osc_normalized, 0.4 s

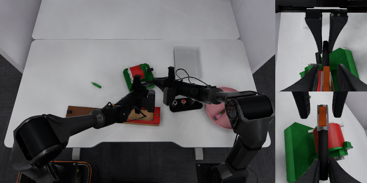R 388 -83 111, 46 80 -38, 61 3 79, 11. L 337 -38 147, 69 -47 -55, -63 -1 -78, 24. Camera -4 -4 876, 41 0 -91, 0 -100 0

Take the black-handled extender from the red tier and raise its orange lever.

[0.000, 0.000, 0.000, 0.000, 0.000, 0.000, 1.00, -0.025, 0.011, 0.019, 0.000, 0.000, 0.000, 0.50]
